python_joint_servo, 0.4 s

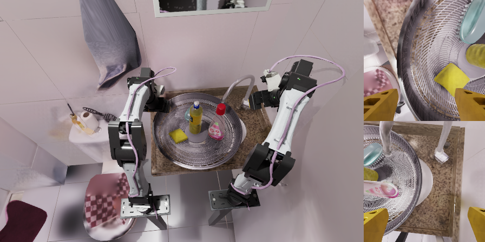R joints -34 86 99 -78 -20 -36, 300 -321 299, 52 7 -85, 12 -99 0, 87. L joints -7 106 95 -65 12 6, 392 108 162, 20 -23 -95, -27 -95 17, 61. Camera -171 36 930, 54 -3 -84, -8 -100 -1
right.servo_j([-0.586, 1.496, 1.730, -1.363, -0.346, -0.621])
right.gripper.move(0.087)
left.servo_j([-0.121, 1.852, 1.650, -1.136, 0.208, 0.108])
left.gripper.move(0.061)

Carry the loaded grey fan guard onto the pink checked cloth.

right.gripper.move(0.088)
left.servo_j([-0.056, 1.978, 1.804, -1.285, 0.250, 0.235])
left.gripper.move(0.062)
